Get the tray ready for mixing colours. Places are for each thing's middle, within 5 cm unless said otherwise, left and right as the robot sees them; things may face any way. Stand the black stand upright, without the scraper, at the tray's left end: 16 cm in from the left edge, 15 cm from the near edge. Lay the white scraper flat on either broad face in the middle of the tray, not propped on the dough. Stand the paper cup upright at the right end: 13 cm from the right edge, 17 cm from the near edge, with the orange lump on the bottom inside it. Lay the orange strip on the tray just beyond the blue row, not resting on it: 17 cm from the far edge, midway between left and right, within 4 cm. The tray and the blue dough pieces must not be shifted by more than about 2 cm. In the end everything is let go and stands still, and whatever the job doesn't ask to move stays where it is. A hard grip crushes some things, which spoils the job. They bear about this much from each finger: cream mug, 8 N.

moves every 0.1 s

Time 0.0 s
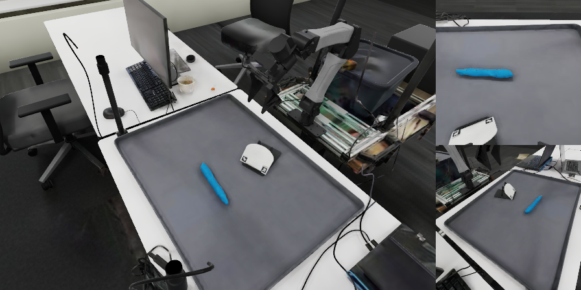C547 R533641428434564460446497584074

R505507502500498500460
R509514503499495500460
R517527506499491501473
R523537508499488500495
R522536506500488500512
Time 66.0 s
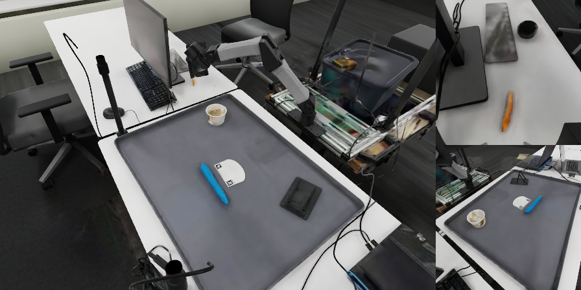C547 R472681542471557577593499536041

R502523504500502496500
R502523503500502496500
R502523503500502496500
R502521503500502496500
R502513502
R501503502
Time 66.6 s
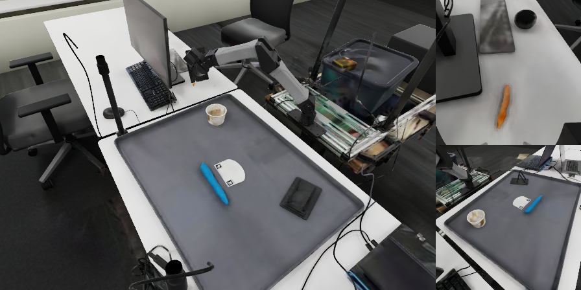C547 R473688542475559577593494535041

R499495501
R499493501
R499494500
R500497500
R501498499
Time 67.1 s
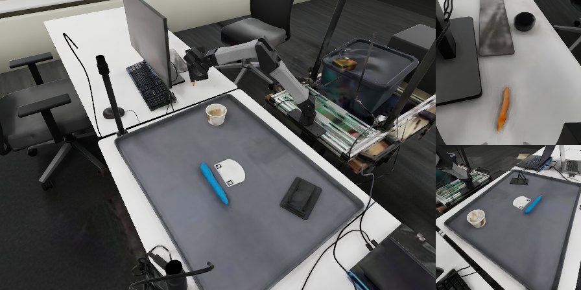C547 R472687543475558578594495534041

R501498499
R501498499
R501498499
R501498499
R501498499
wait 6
R498502506
R495505512499499500500
R489512524
R484518534498499500500
R485526529497498498500
R491538521496497494500
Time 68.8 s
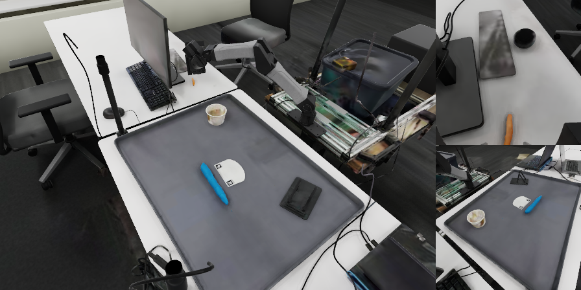C547 R468684554473555579595501532041

R495544512495496492500
R494542507496496493500
R494539505497496494500
R495536502497496495500
R495535503498497496500
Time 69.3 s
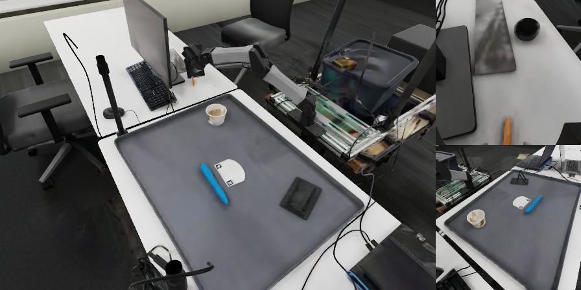C547 R467692557474558577594498534041

R497530502498498496500
R497526502499498497500
R497522501499498497495
R497520501499498498495
R497520501499498498490
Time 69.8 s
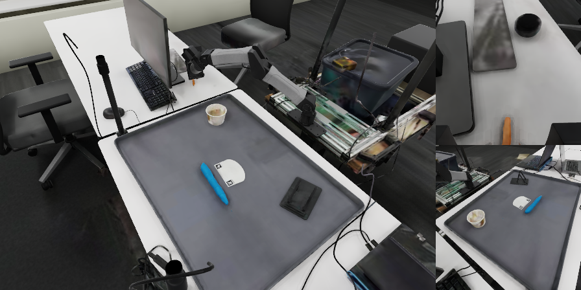C547 R467694557474559577594497534033

R497520501499498498490
R497518501499498498490
R498513501499499499492
R498505501500500500490
R499501501500500500493
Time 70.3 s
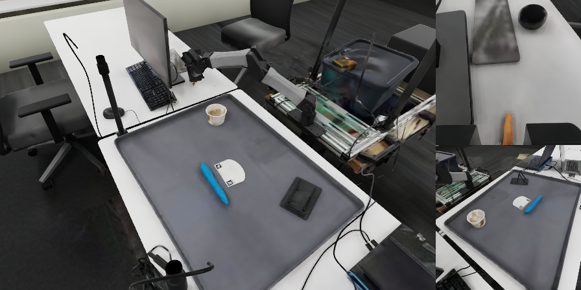C547 R466699557474560575593496535010

R500501500500500500495
R500500500500500500495
R501500500500500500495
R501500500500500500495
R501500500500500500495
R503492499500500500505
R505484497
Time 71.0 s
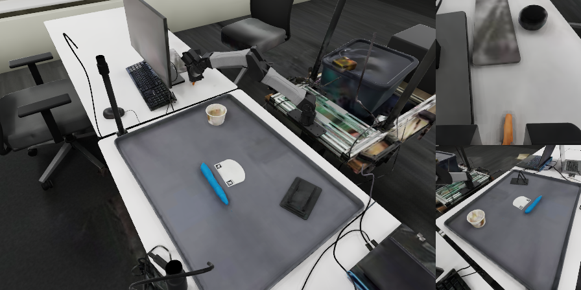C547 R466699558474560576593496535009

R512469493
R519454489
R522448487
R517442489
R508450492501500504500
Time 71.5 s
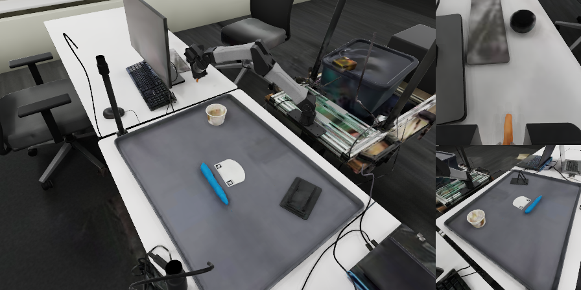C547 R472690555475561575593494535009

R505465494
R504479494
R505487494
R504486494
R503486495
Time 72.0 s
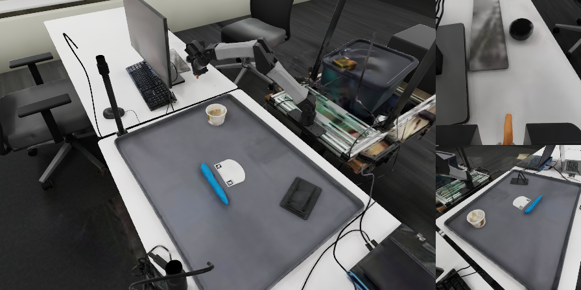C547 R472687555475561575593495535009

R503486496
R502485497
R500487498
R499492500
R499499500
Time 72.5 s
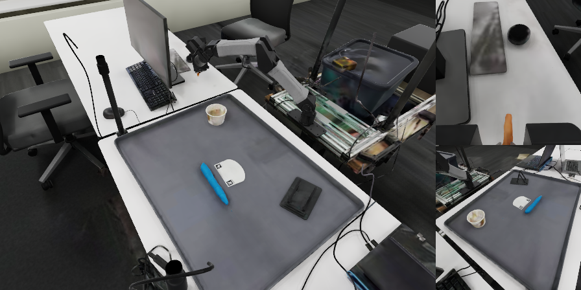C547 R473682555474560576594496535009

R499504500
R500505500
R500505500
R500505500
R500505500
R500504500
R500504500
R500504500
R500504500
R500504500
R500504500
R499504500
R499503501
R499503501
R500501492500498499500
R500499483500496499500
R500495469500493499500
R499482458501491501500
R494463460502490506500
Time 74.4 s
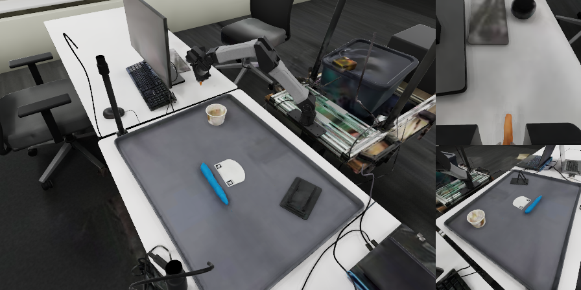C547 R476692547477565572591489539009

R489450461503490510500
R488448463504490511500
R492456465503490509500
R495465462502490507500
R497470459502489505500
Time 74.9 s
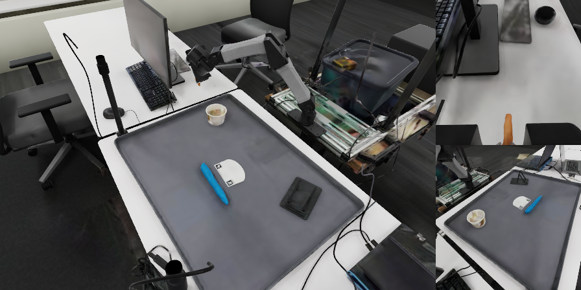C547 R475682529464563569586493551009

R497472460501490505500
R497470458501489505500
R496468458501489506500
R497468460501490506500
R497470459501490506500
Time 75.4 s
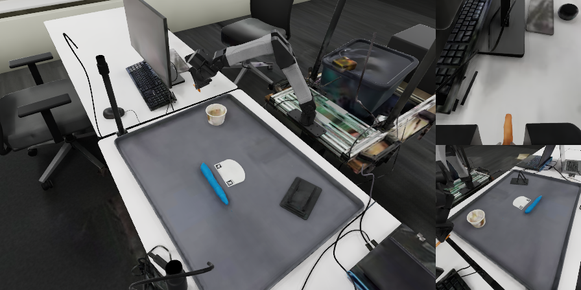C547 R475679511455563563578493562009

R498472458501489506500
R499474460501490505500
R499475458501489505500
R498476457500489505500
R500477459500490505500
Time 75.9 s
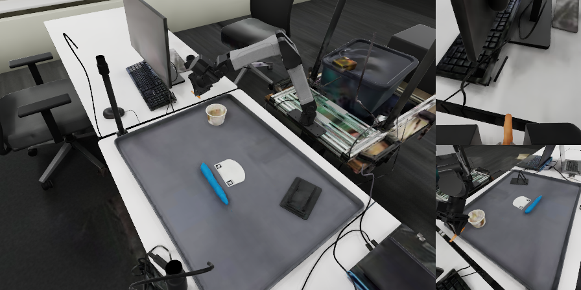C547 R474676494447563557569493572009

R500478458500490505500
R500478457500490505500
R500479459500490505500
R500479458500490505500
R500479458500490505500
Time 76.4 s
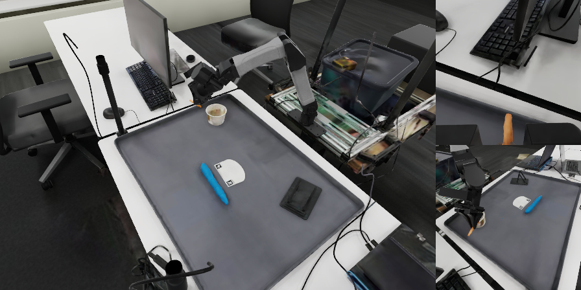C547 R475676476440563549559493581009

R500480460500490505500
R500480458500490505500
R501480458499490505500
R500479459499490505500
R500480458499490505500
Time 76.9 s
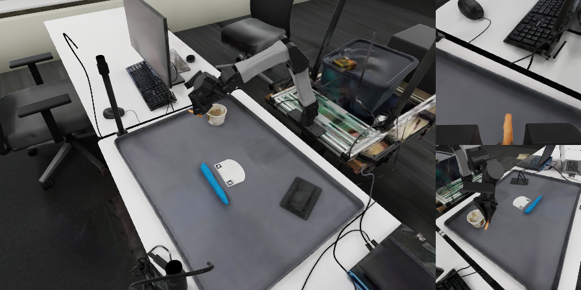C547 R475676459434563541548493588009

R499480457499490505500
R498480458499490505500
R496481456499490505500
R495484455499490504500
R496488457499490503500
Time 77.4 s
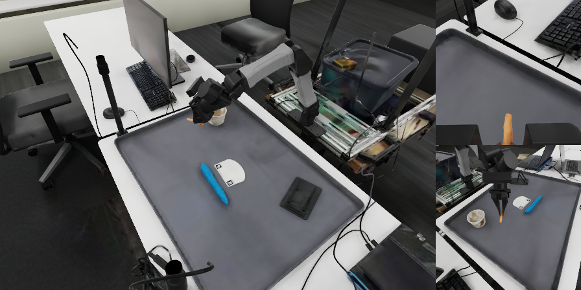C547 R476672442427561531536496593009

R498496456500490501500
R500502456500489500500
R500502458501489500500
R500502457500489500500
R499500455500489501500
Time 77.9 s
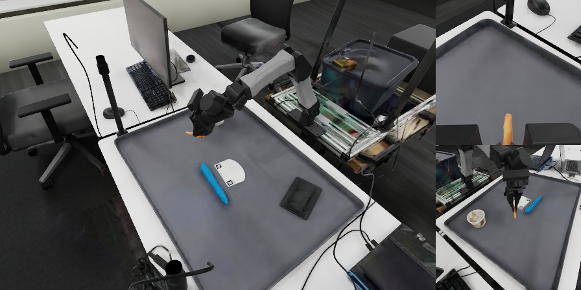C547 R477675425424561521524496597009

R498499456500490501500
R499501455500489501500
R500502455500489501500
R501503458500489501500
R501504456500489501500
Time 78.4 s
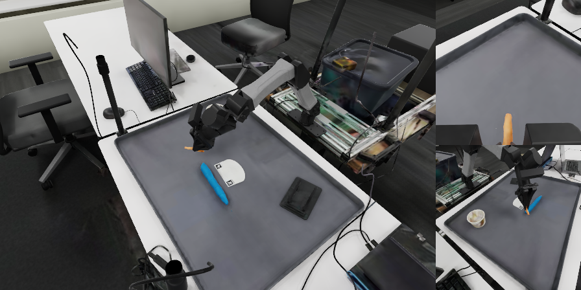C547 R477677409422561512512496599009

R500503454500489501500
R499502455500489501500
R500502455500489501500
R502504456501489500500
R503505459501489500500
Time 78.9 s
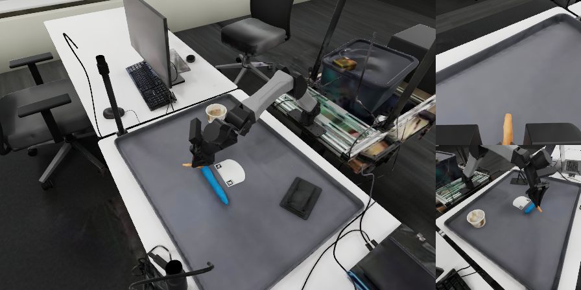C547 R477680389420560500498497600009

R503512462501490499500
R503517467502491499500
R501514477502493499500
R500517486502495499500
R499515491501496500500
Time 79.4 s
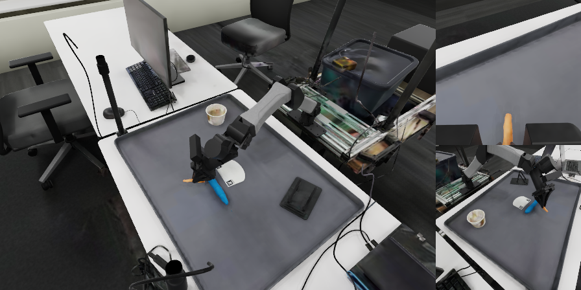C547 R478687379421561494490496599009

R497512491
R496511491
R497509492
R497509493
R498509493
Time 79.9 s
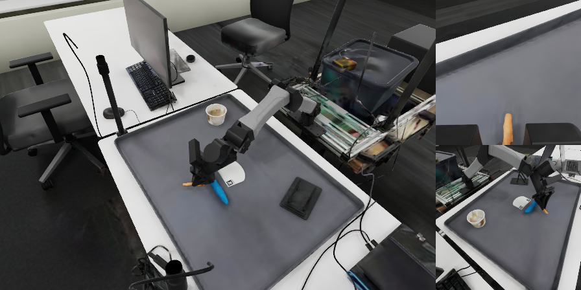C547 R477691378421561494489496599009

R498509493
R498511494
R498512495
R499512495
R499510496
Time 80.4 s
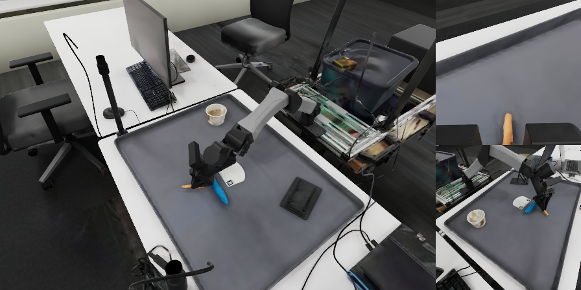C547 R477693377421560493489497599009

R500508497
R500506497
R500505497
R500504497501498500520
R500504497501498500520
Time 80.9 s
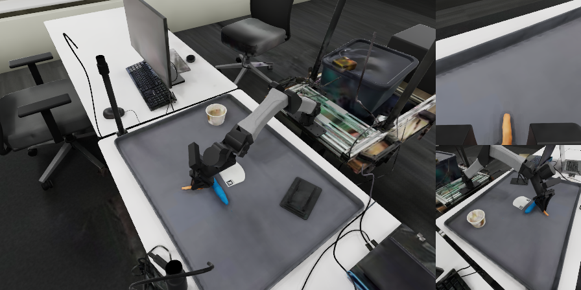C547 R477694377421560493489497599023

R500504497501498500514
R500502497
R500500498
R499499498
R499499498
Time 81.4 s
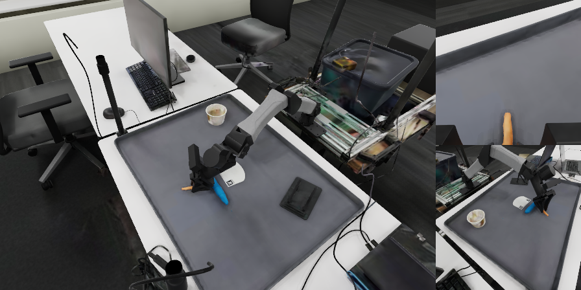C547 R477695377421561492487496599026

R500499499
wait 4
R501491500
R502483501
R507467506
R513452511
R522438519500501500540
R528424525499501501540
R522433520498501502535
